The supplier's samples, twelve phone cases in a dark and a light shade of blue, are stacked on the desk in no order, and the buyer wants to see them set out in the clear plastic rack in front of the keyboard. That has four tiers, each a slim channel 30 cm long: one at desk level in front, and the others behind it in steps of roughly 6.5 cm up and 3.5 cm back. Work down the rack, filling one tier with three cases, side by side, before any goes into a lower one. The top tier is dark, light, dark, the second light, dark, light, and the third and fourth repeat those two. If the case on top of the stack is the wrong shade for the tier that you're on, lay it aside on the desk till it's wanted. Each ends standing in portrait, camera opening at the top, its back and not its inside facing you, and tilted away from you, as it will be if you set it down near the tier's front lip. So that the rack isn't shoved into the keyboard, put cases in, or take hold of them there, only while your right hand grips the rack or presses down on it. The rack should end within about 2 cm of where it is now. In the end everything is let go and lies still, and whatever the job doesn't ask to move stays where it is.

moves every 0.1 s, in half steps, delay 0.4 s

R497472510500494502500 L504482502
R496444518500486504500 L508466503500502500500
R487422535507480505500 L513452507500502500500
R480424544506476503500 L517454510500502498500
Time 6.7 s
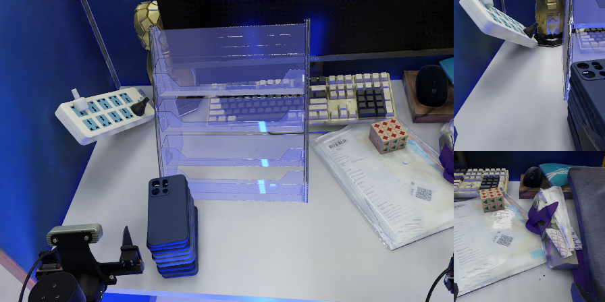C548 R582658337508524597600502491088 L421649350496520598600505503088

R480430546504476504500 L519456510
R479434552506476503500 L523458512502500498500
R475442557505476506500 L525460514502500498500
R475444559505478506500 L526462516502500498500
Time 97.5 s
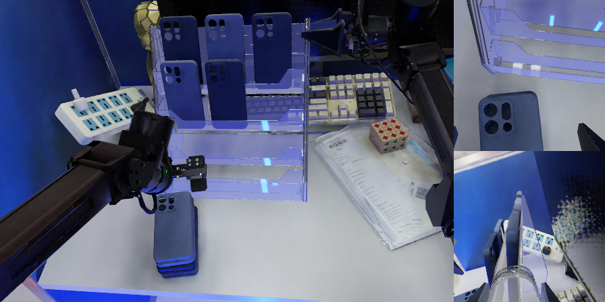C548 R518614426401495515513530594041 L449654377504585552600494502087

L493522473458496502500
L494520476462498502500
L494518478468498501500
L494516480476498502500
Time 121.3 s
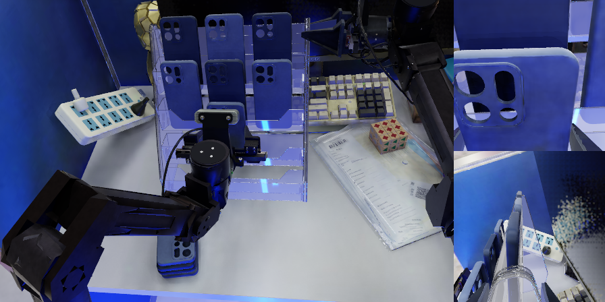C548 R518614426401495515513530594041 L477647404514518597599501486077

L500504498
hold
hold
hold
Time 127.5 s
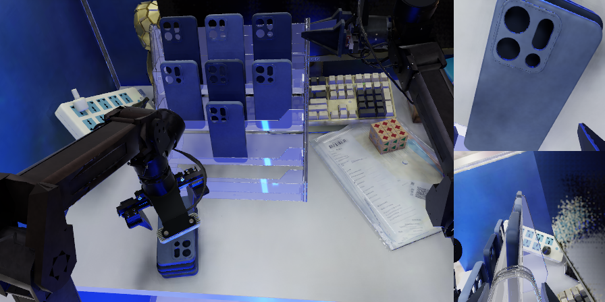C548 R518614426401495515513530594041 L454673363498600500407498464087

hold
hold
L503506488
L504510478
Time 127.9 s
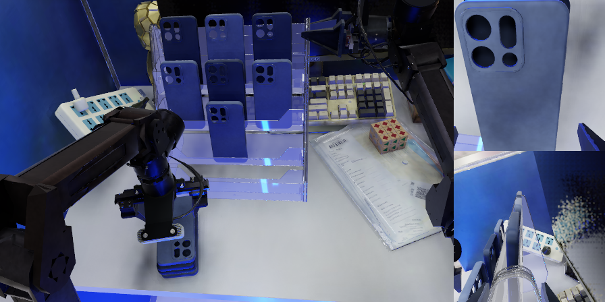C548 R518614426401495515513530594041 L454673362499600501401499490087

L506512475502502500500
L506512477
L503508488
L502510496
L502514500
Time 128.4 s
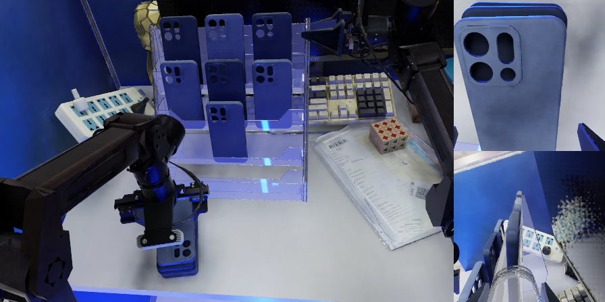C548 R518614426401495515513530594041 L454674359499600500400499491087

L502516502
L500516502
L500518502
L500516500
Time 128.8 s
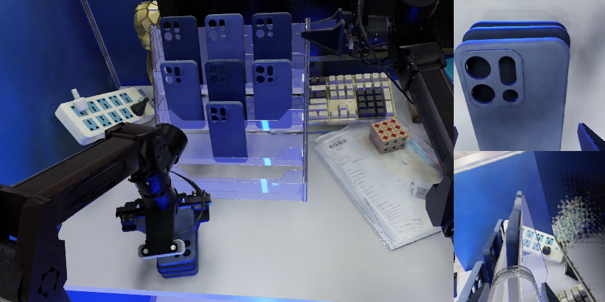C548 R518614426401495515513530594041 L454676356499600501400499492087

L500512500
L500508500
L502506500
L502504500498498500471
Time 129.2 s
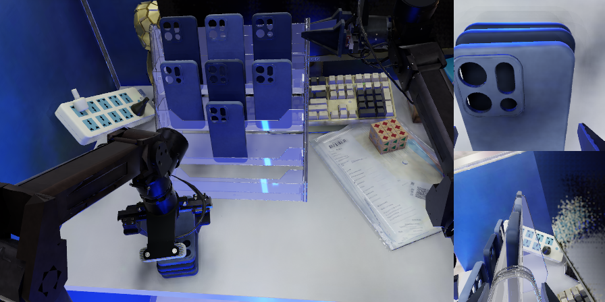C548 R518614426401495515513530594041 L454678356499600502400499492087

L500504500498498500471
L500504500498498502483
L500504500500500502488
L500502500500500500488
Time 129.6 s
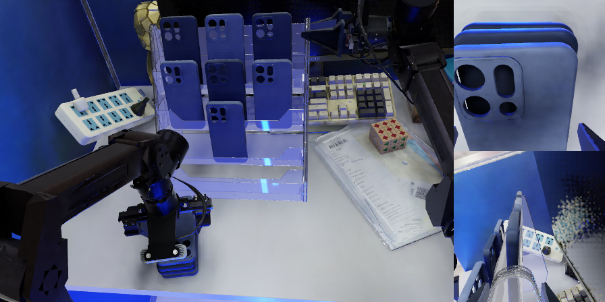C548 R518614426401495515513530594041 L455679356499600502400499492087

L500502500498500500488
hold
hold
hold
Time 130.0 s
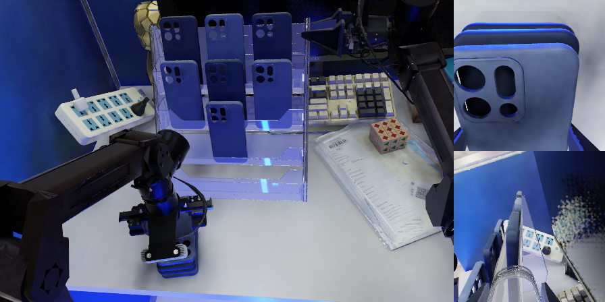C548 R518614426401495515513530594041 L455679356499600501400499491071

hold
L500496500500490500490
L500488500500482500490
L498480500500468500490
L496472500500460500490
L490470501500454500490
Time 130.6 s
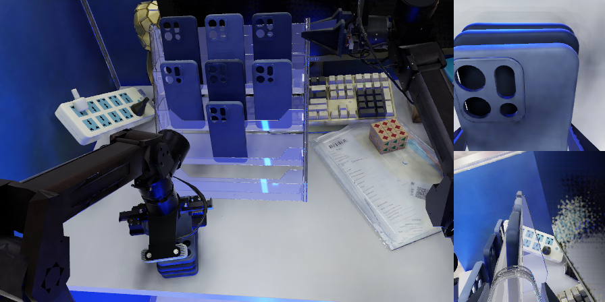C548 R518614426401495515513530594041 L455679356499600501400499491071

L488468501502454500490
L486470501502454500490
L486470501502454500490
L484472502500454500490
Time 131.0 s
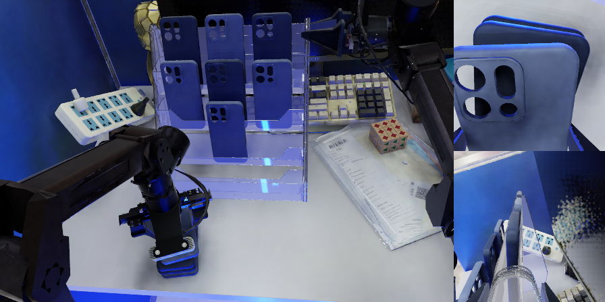C548 R518614426401495515513530594041 L455677357498600500404499472071

L482472502500454500490
L478476502502454500490
L478476502502454500490
L478478504502454500490
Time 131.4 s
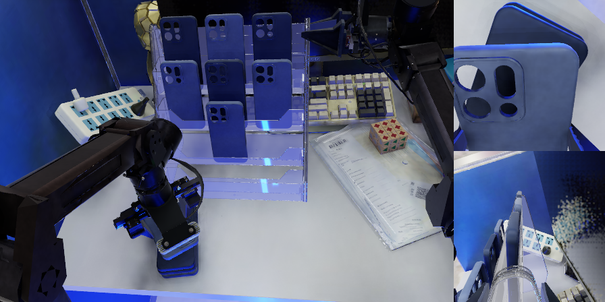C548 R518614426401495515513530594041 L453673359498600500416498447071

L478480504502454500490
L476482504502454500490
L476482504502454500490
L474486504502454500490
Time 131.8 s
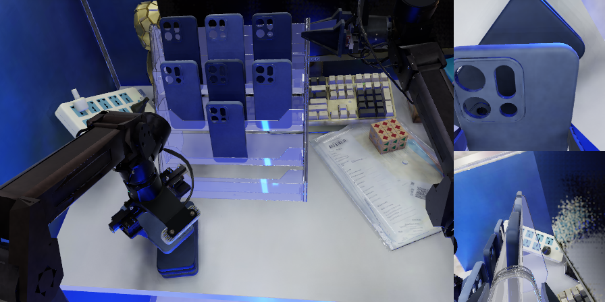C548 R518614426401495515513530594041 L449670361497600499434498425071

L474488504502454500490
L474488506502454500490
L476490506502454500490
L476494504502454500490
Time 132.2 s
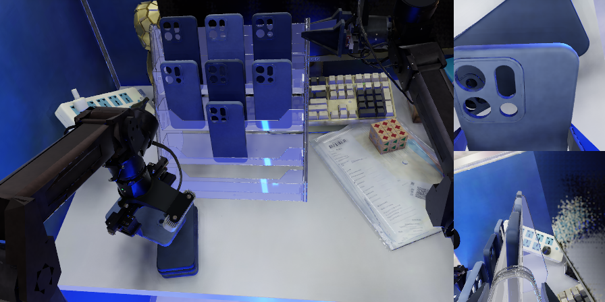C548 R518614426401495515513530594041 L445669363497600499454498411071

L476498504502454500490
L476500504500454500490
L476502506500454500490
L476504506502454500490
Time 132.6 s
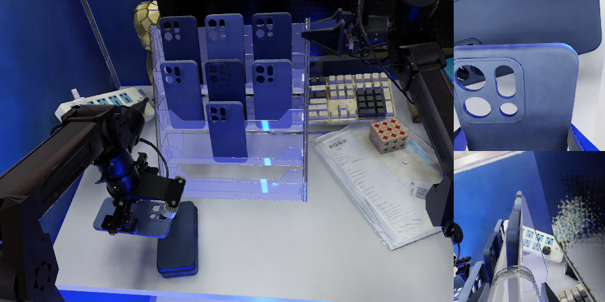C548 R518614426401495515513530594041 L439668366498600498485498401071

L477504508504454500490
L479508508504454500490
L480510506502454500490
L480512506502454500490
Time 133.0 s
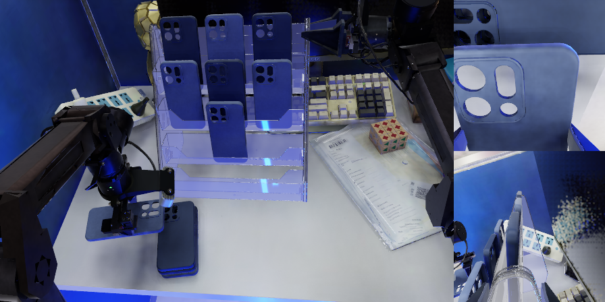C548 R518614426401495515513530594041 L434669367498600496513497401071

L480512506502454500490
L483514508502454500490
L485514507502454500490
L486516505502454500490
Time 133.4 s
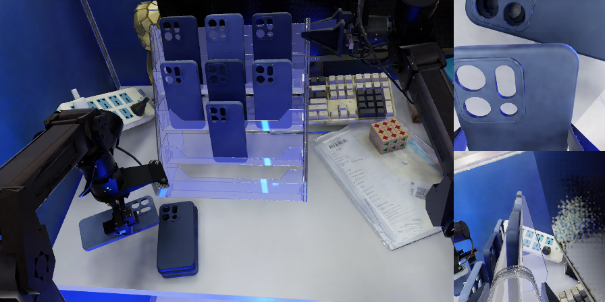C548 R518614426401495515513530594041 L429671368498600497540498408071

L486516505504454500490
L487518507504454500490
L489518507504454500490
L491518507502454500490
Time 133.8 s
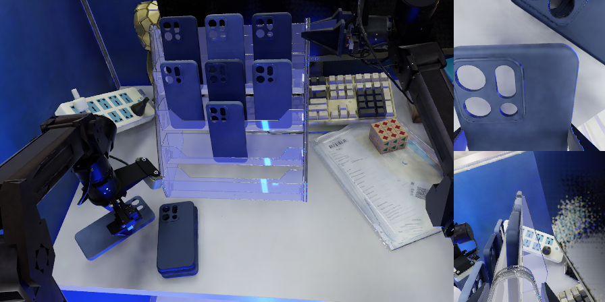C548 R518614426401495515513530594041 L424675369499600496564497423071

L491518507502454500490
L493518507504454500490
L494516505504454500490
L496514504504454500490
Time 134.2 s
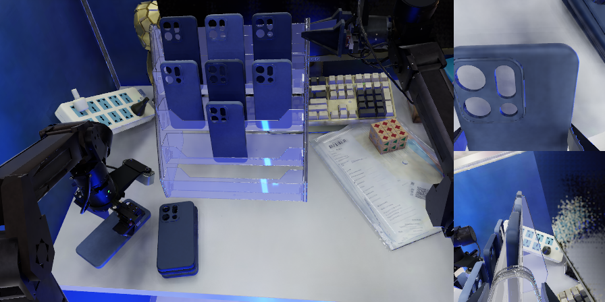C548 R518614426401495515513530594041 L420679370499600496583498444071

L496514504502454498490
L497512506502454498490
L497510506502454500490
L498510504504460500490
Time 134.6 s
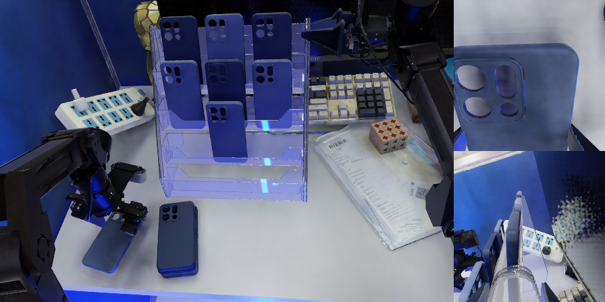C548 R518614426401495515513530594041 L418683369500600496595499469071

L498512504504468500490
L498512504502480500490
L499510506502492500490
L498510504
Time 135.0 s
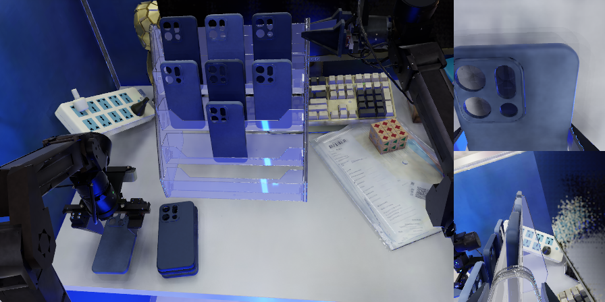C548 R518614426401495515513530594041 L416686369501600496600499496071

L498512504
L498506504
L498500504
L498500504502498500518
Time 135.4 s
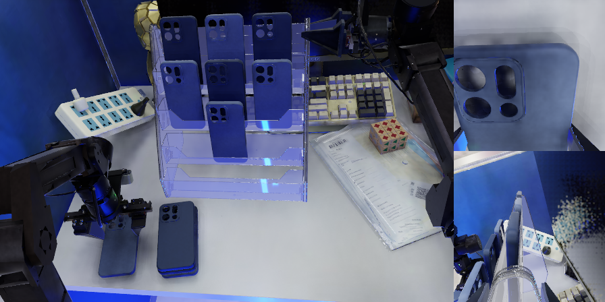C548 R518614426401495515513530594041 L416689369501600496600499507071

L498500504502498500518
L498498504502498500513
L498498504
L500498502
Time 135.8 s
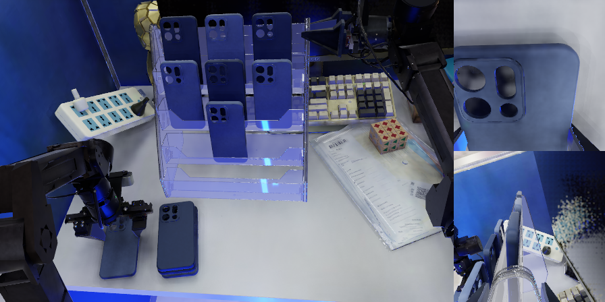C548 R518614426401495515513530594041 L416690368502600496600499507073

hold
hold
hold
L502476502
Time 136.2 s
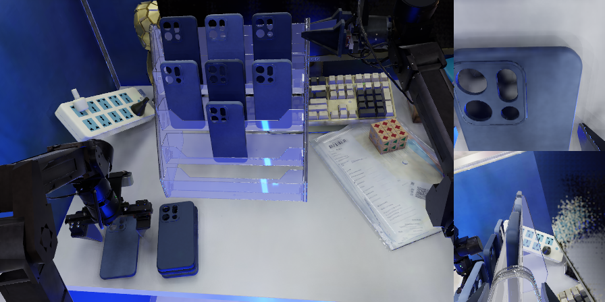C548 R518614426401495515513530594041 L416690369502600497600499507087

L504454502
L518434500
L532428495
L551434491
L561444490
L568464492
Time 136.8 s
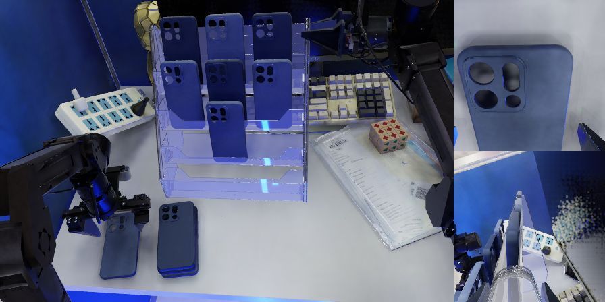C548 R518614426401495515513530594041 L416685370502600498600499508087

L568476494
L560488494
L552494495500496500500
L542500496
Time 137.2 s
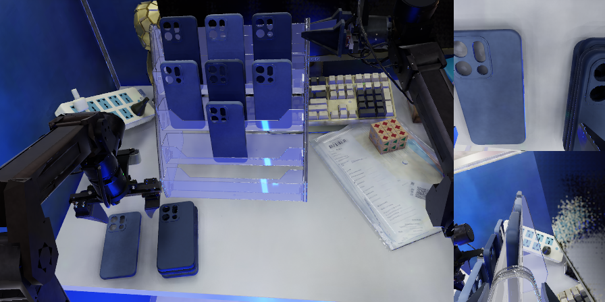C548 R518614426401495515513530594041 L426673369502600498600498507087

L536502499
L530506501
L526508502
L514504503
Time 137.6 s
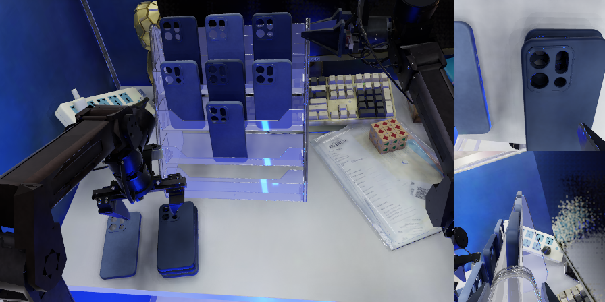C548 R518614426401495515513530594041 L437671368502600498600498507087

L512506503
L512506503500498502500
L514508503
L512510501
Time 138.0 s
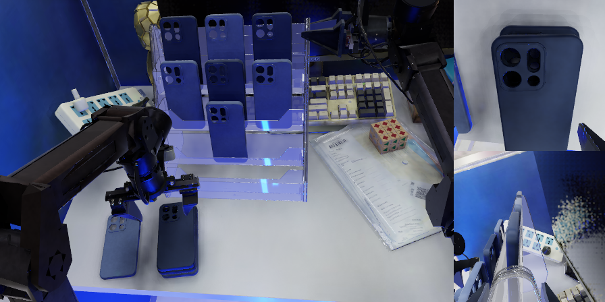C548 R518614426401495515513530594041 L443672368502600498600498508087

L508512503
L508514501
L504512500
L500508500
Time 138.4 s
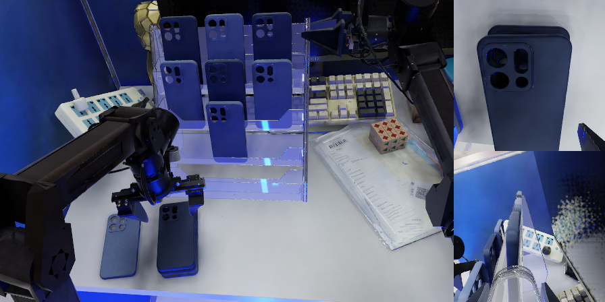C548 R518614426401495515513530594041 L445673368503600498600498509087

L498504502
hold
hold
hold
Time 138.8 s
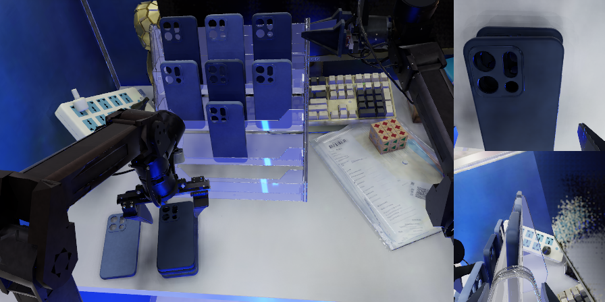C548 R518614426401495515513530594041 L447675368503600498600498509087

hold
hold
hold
hold
hold
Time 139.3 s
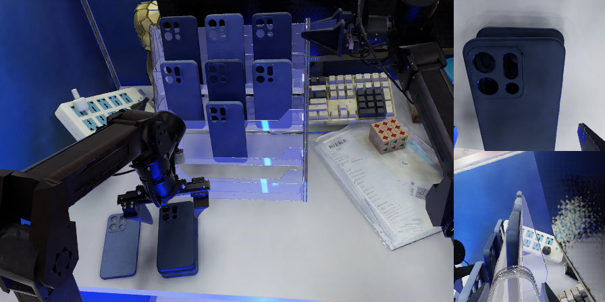C548 R518614426401495515513530594041 L447675368502600498600498509087

L500512496
L497522494500502500500
L497518494
L500516500
L500516500
L500518498
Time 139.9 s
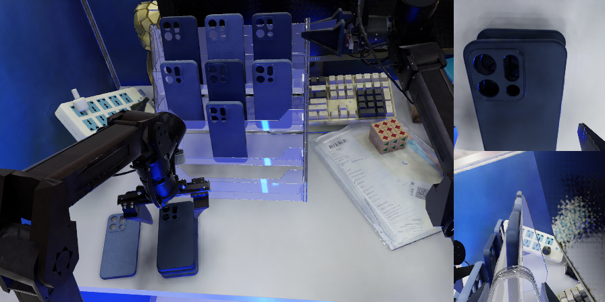C548 R518614426401495515513530594041 L446676368502600498600499509087

L500516498
L500518500
L500516500
L500512500
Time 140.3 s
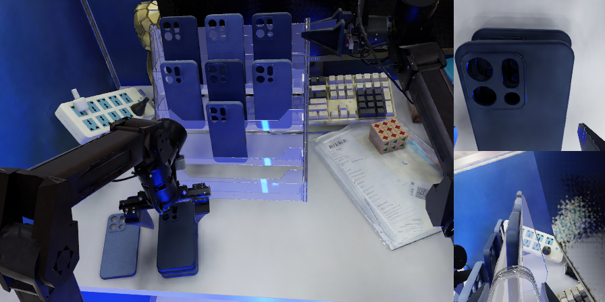C548 R518614426401495515513530594041 L446679368502600498600499509087

L500506500
L500504498
L500504498498502500471
L498504498498502500471
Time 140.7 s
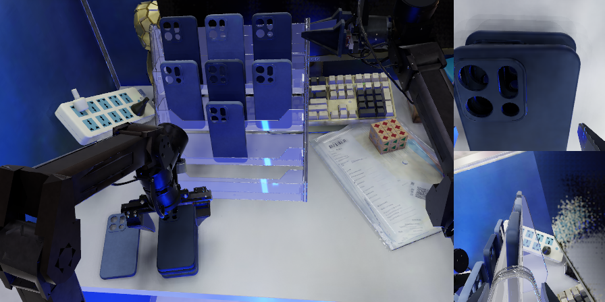C548 R518614426401495515513530594041 L446682368502600498600499509087

L500502498500502500483
L500502498500502500488
L500502498500502500488
L500500498500502500488
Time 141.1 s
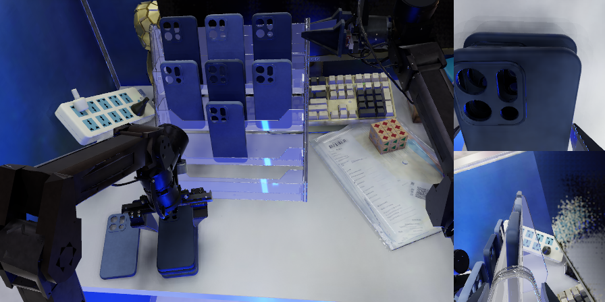C548 R518614426401495515513530594041 L446682368502600498600499509073

L500492498
L500484500
L500468502508500499490
L501456508518500500490
L502444516530500499490
L504438524538502498490
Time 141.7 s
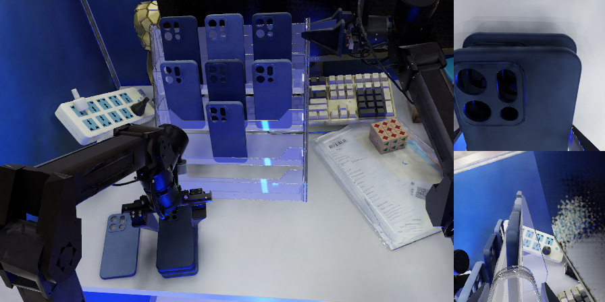C548 R518614426401495515513530594041 L446682368501600497600499508071

L507434531542502498490
L507436535544502498490
L508436537544502498490
L506434542546502498490
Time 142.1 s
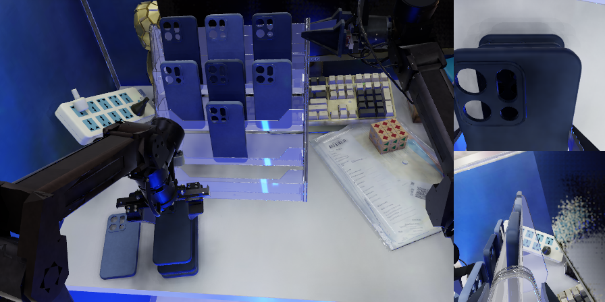C548 R518614426401495515513530594041 L446674369502599510600498506071

L506436546546502498490
L509436547546502498490
L511434549546502498490
L511432549546502498490
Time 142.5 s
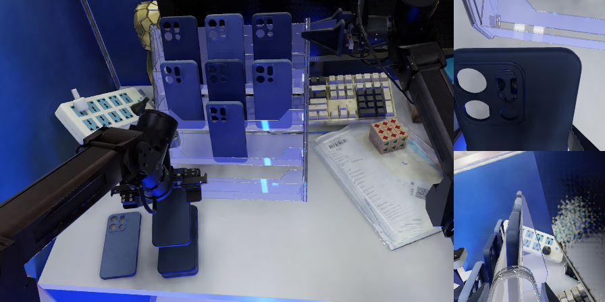C548 R518614426401495515513530594041 L448662374503593535600496502071

L509432551548502497490
L509434553548502495490
L511434557548502495490
L512432559550504495490
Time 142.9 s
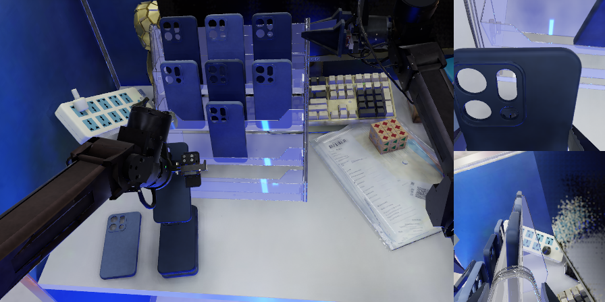C548 R518614426401495515513530594041 L449651382505581559600495498071

L511438555550504495490
L511442553550504495490
L509448547552502495490
L506454544552502495490
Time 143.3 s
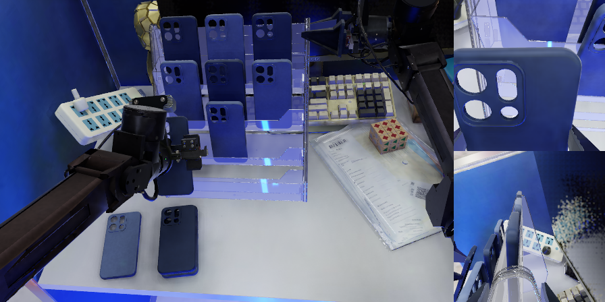C548 R518614426401495515513530594041 L451641390507563577600495494071

L506460538552504495490
L505460536552504495490
L506464524536504495490
L508468519527504493490
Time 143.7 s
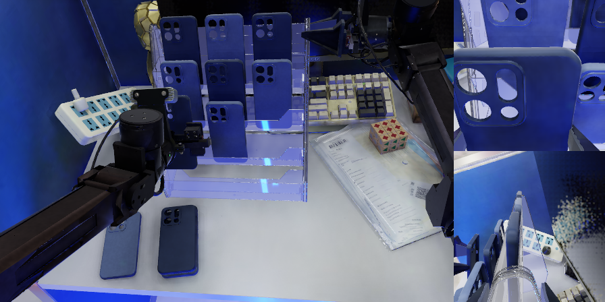C548 R518614426401495515513530594041 L453635397511540591599497490071

L506474518524502494490
L506482518522502496490
L506482518516502496490
L504484516512502495490
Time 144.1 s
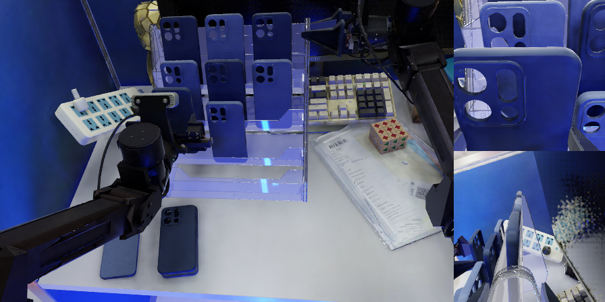C548 R518614426401495515513530594041 L453632402512518598599499488071

L504488516508502495490
L505482514508502495490
L505480508508502495490
L504478504508502495490
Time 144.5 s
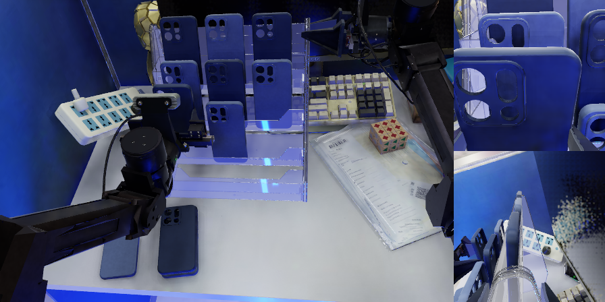C548 R518614426401495515513530594041 L453632404512511599599500488071

L504480504508502495490
L504480504506502495490
L504480504506502495490
L502486502506502497490
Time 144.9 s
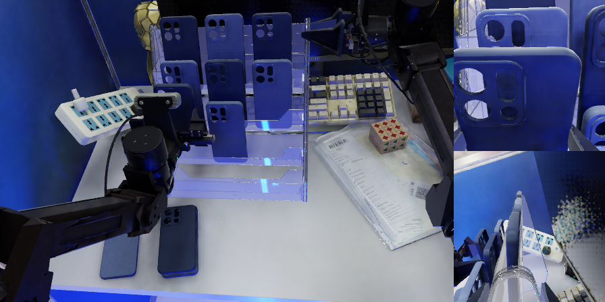C548 R518614426401495515513530594041 L453633406512511599599500488071

L500490502
L500494500
hold
hold
